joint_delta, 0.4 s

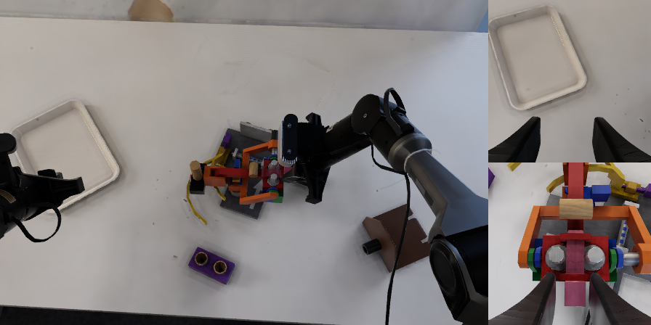R joints 13 109 -77 37 59 -91, 340 -63 125, -1 53 -85, 100 0 -2, 24. L joints 4 51 -48 -2 54 -7, 240 318 253, 59 8 -81, 22 -97 7, 39. Camera -1 -14 873, 43 4 -90, 6 -100 -2

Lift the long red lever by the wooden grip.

R445411516449542589499 L449581451449506344501
